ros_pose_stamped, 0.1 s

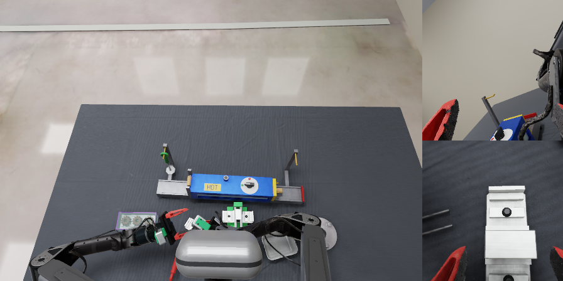R 291 64 73, 33 55 -77, 85 -53 -2, 60. L 281 102 276, 19 -92 35, -80 -35 -49, 67. Camera 62 -3 1261, 48 2 -88, -1 -100 -2
right_pose: {position: {x: 0.2909, y: 0.0642, z: 0.0730}, orientation: {x: -0.823, y: -0.455, z: -0.295, w: 0.172}}
right_gripper: {position: 0.0598}
left_pose: {position: {x: 0.2808, y: 0.1024, z: 0.2756}, orientation: {x: 0.324, y: -0.468, z: 0.755, w: 0.326}}
left_gripper: {position: 0.0669}

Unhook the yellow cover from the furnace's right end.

right_pose: {position: {x: 0.2898, y: 0.0635, z: 0.0883}, orientation: {x: -0.824, y: -0.454, z: -0.295, w: 0.168}}
right_gripper: {position: 0.0599}
left_pose: {position: {x: 0.2808, y: 0.1025, z: 0.2754}, orientation: {x: 0.325, y: -0.468, z: 0.755, w: 0.325}}
left_gripper: {position: 0.0677}
